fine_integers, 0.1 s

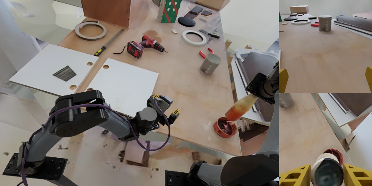R 275 -484 318, 53 -43 -73, -61 -79 2, 35. L 296 -189 131, 79 -62 -3, -62 -79 2, 92. Camera -119 -17 706, 62 -5 -78, 8 -99 13
27512,-48357,31832,25705,-8581,9955,3547,29570,-18881,13113,18728,-6281,17983,9178

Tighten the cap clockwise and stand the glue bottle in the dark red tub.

28096,-50476,30511,25982,-8574,10182,2029,29570,-18883,12803,18811,-6352,17949,9272
